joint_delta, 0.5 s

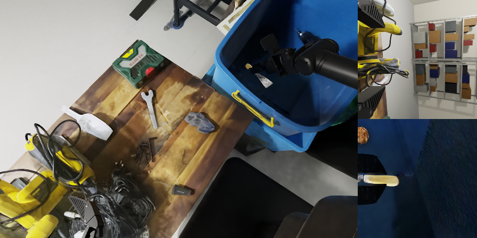R joints 23 -50 -9 -73 -57 32 3, 304 -636 -156, 43 -14 -89, -30 -95 1, 19. L joints 6 8 14 -156 12 70 -11, 482 234 269, 95 -15 -28, -15 -99 0, 108. Camera 282 27 764, 18 -25 -95, -82 -58 0

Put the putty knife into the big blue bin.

R353580597724597368574481
